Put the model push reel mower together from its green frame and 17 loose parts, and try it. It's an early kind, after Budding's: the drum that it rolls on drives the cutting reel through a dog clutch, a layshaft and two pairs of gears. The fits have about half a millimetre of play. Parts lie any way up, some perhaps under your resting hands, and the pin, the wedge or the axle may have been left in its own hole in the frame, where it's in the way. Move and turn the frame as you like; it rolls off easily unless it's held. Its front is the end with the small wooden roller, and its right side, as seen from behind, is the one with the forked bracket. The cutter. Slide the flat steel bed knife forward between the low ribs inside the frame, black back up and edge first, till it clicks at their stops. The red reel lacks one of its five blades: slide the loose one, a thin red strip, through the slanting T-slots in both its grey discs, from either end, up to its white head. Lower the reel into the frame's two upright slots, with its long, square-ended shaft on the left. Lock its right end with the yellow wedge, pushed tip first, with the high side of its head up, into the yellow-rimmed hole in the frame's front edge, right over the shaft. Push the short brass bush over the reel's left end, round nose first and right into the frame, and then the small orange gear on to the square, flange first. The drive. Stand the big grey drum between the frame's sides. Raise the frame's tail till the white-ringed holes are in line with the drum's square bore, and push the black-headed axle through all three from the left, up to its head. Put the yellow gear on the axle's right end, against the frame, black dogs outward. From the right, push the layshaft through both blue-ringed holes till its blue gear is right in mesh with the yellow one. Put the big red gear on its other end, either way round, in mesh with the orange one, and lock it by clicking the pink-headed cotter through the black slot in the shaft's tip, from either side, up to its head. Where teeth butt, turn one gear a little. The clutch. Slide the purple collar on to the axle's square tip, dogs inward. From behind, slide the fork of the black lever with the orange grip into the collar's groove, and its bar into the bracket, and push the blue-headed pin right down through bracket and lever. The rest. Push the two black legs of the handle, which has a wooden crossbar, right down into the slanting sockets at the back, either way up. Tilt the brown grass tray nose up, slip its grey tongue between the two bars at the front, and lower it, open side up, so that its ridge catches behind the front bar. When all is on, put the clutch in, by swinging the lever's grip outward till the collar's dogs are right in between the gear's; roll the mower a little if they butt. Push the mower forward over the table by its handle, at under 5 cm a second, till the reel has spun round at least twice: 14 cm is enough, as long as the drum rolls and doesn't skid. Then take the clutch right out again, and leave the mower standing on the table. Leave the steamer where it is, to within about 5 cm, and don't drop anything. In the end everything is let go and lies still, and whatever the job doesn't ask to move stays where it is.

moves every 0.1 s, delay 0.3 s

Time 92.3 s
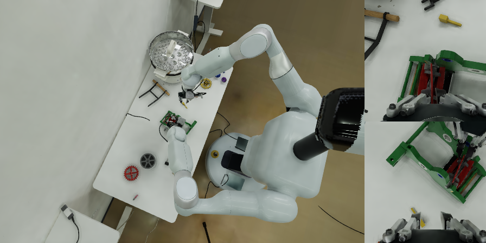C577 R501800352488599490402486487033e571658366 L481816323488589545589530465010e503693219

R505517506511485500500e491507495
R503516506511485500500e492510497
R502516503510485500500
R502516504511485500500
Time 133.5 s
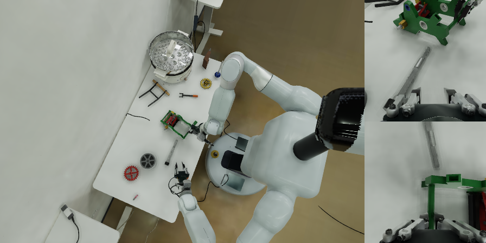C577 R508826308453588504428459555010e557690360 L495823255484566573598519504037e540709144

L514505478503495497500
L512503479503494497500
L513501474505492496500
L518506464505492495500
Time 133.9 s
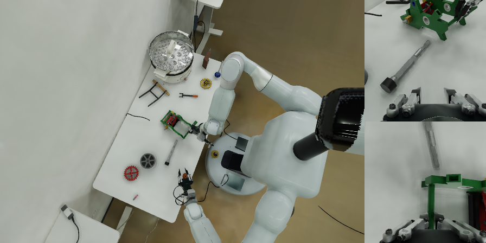C577 R508826308453588504428459555010e557690360 L500823244478561576598514516037e547705139

L511505477503495497500
L510506476503495497500
L510502476505494497500
L513507470503493497500
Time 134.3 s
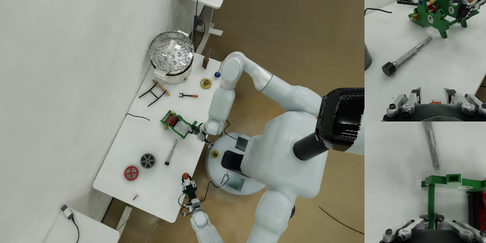C577 R508826308453588504428459555010e557690360 L505824235475558578596508525037e550703137

L510505477503495498500
L509505482503496497500
L506504484502497498500
L506503487501498499500
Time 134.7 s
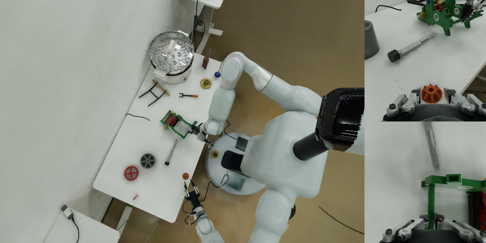C577 R508826308453588504428459555010e557690360 L509825226470552580594503534037e552702136

L504503490501498499500
L503502493
L502505497500499499500
L501506500
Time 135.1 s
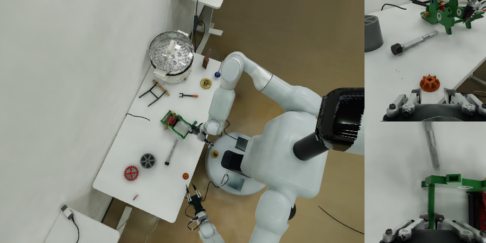C577 R508826308453588504428459555010e557690360 L510825222468550580593500537037e553702135

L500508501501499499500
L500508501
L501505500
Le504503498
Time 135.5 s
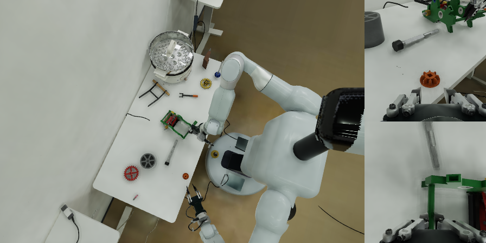C577 R508826308453588504428459555010e557690360 L510827221468550580593499538037e552703136

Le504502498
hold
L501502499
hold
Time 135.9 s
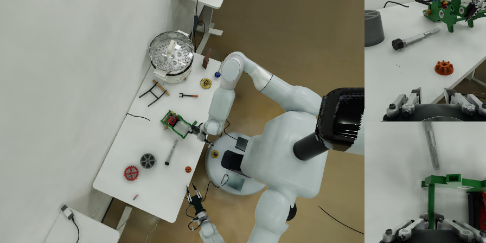C577 R508826308453588504428459555010e557690360 L510828222467550580592499538037e552704136

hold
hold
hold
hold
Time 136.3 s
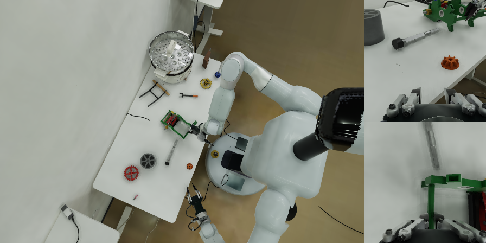C577 R508826308453588504428459555010e557690360 L511828222467550580592499538037e552704136

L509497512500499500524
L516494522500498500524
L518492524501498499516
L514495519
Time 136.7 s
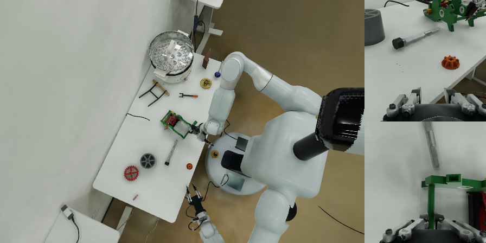C577 R508826308453588504428459555010e557690360 L511829222466551579592500539045e552704136

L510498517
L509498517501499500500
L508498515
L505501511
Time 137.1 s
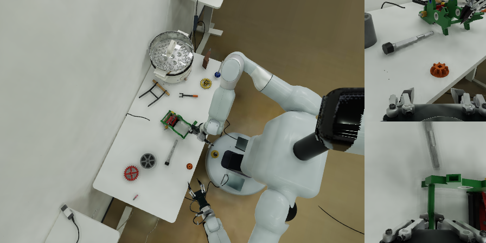C577 R508826308453588504428459555010e557690360 L516827230465551579591500541061e552705136

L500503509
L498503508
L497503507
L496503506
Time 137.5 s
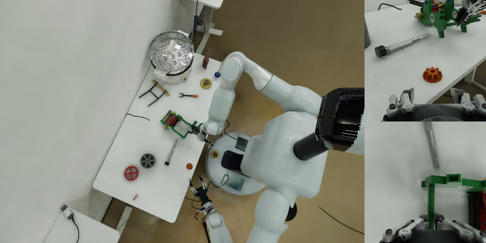C577 R508826308453588504428459555010e557690360 L518827235465550579591499541061e551707137

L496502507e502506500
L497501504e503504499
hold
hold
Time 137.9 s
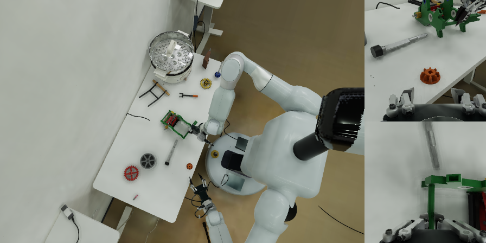C577 R508826308453588504428459555010e557690360 L517828237465550579591499541061e550709138

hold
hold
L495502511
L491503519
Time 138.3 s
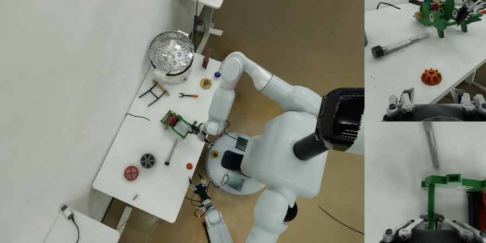C577 R508826308453588504428459555010e557690360 L517829238465551579591499541061e550711138

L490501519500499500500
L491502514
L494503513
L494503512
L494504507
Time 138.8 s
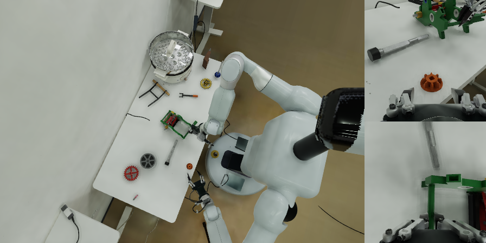C577 R508826308453588504428459555010e557690360 L514830244465551578591499542061e549713139

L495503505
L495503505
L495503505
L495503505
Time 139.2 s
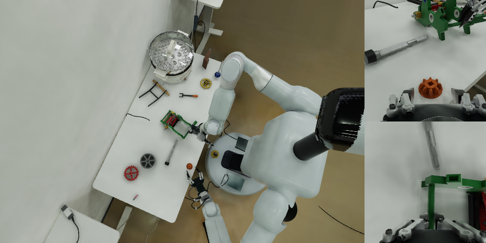C577 R508826308453588504428459555010e557690360 L513832248465551579591499542061e547716141

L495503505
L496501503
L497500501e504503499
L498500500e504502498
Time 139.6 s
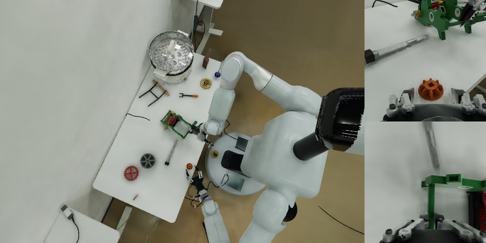C577 R508826308453588504428459555010e557690360 L512833250465551579591499542061e547718142

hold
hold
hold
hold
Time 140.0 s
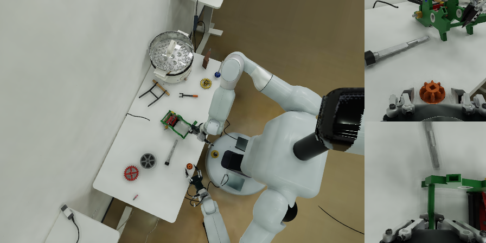C577 R508826308453588504428459555010e557690360 L511833251464551579591499542061e547719142

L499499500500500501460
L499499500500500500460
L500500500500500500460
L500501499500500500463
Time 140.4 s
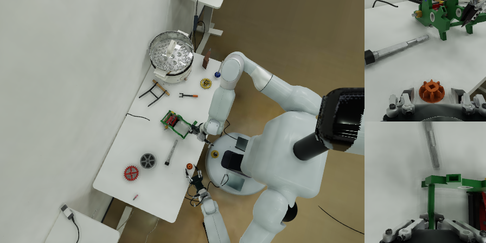C577 R508826308453588504428459555010e557690360 L511833250464551579591499542050e547719142

L500501499500500500463
L501501499500500500463
hold
hold
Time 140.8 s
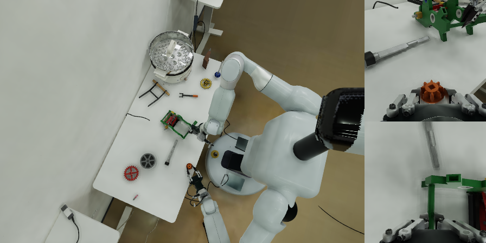C577 R508826308453588504428459555010e557690360 L511833251464550579591499542038e547718142

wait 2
L500488501501498497490
L499475502502497494490
L494466507505495490490
L490464513507493487490
L487469518507493486490
L483474522507493486490
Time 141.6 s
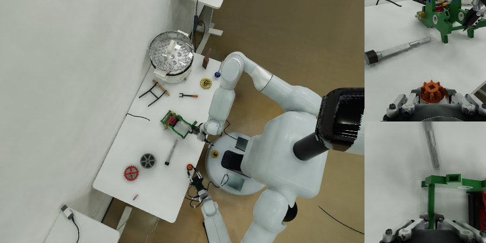C577 R508826308453588504428459555010e557690360 L511827250465552578588489547038e548714140

L479480525507492487490
L478484526507492487490
L479488528507493486490
L476491526506493486490
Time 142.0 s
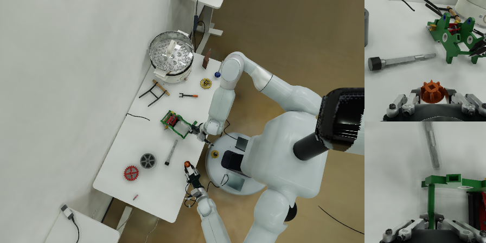C577 R508826308453588504428459555010e557690360 L505819256467554578576466556038e548712139

L475492525506492486490
L475492525506492486490e493518510
L476494525506492487490e493519511
L476495525506491486490
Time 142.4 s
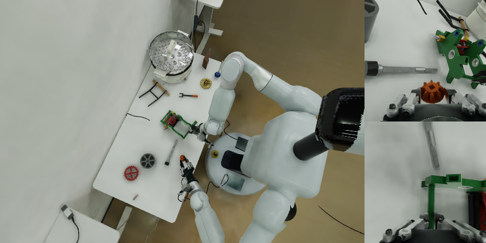C577 R508826308453588504428459555010e557690360 L498817266471554579558445560038e544716143

L477497524505492485490
L474494525505492487490
L474495524505491487490
L476495524505491486490
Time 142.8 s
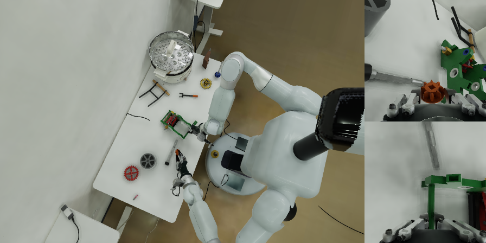C577 R508826308453588504428459555010e557690360 L489816277474555579533428561038e540724149

L475495524505491486490
L474495524505492486490
L474497524504492486490e492520521
L473497523504491486490e493520522
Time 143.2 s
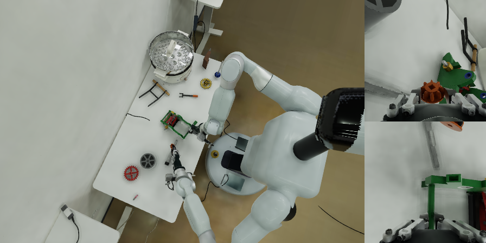C577 R508826308453588504428459555010e557690360 L481816285475556579510420559038e536729155

L475498524505490485490
L476502522504490485490
L476503523504491486490
L477506521504492487490
